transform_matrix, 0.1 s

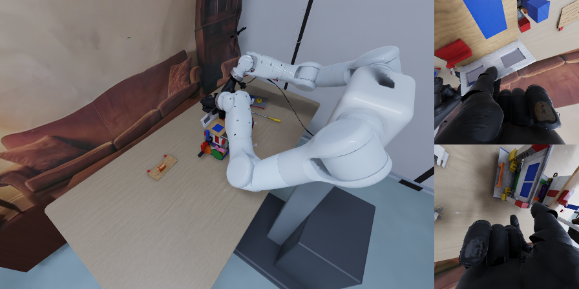R 557 -174 154, -44 73 -53, -73 5 68, 43, tips 1 -124 193, 2 -174 196, -6 -136 119, 4 -135 105, 26 -135 103. L 565 -36 197, 7 -48 -87, 100 8 3, 0, tips 29 146 182, 23 160 180, -2 143 106, 14 142 90, 40 133 86. Camera 75 610 843, 39 -54 -75, -81 -59 0
right matrix: -0.520 -0.735 -0.436 0.557 -0.683 0.050 0.729 -0.174 -0.514 0.677 -0.528 0.154; gripper: 0.043; thumb: 0.001 -0.124 0.193; index: 0.002 -0.174 0.196; middle: -0.006 -0.136 0.119; ring: 0.004 -0.135 0.105; little: 0.026 -0.135 0.103
left matrix: -0.057 0.996 0.069 0.565 0.872 0.083 -0.483 -0.036 -0.487 0.032 -0.873 0.197; gripper: 0.000; thumb: 0.029 0.146 0.182; index: 0.023 0.160 0.180; middle: -0.002 0.143 0.106; ring: 0.014 0.142 0.090; little: 0.040 0.133 0.086

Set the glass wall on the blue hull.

right matrix: -0.519 -0.734 -0.437 0.557 -0.684 0.051 0.728 -0.174 -0.512 0.677 -0.528 0.154; gripper: 0.045; thumb: 0.001 -0.124 0.192
left matrix: -0.079 0.990 0.118 0.556 0.895 0.122 -0.429 -0.051 -0.439 0.072 -0.896 0.195; little: 0.039 0.133 0.086
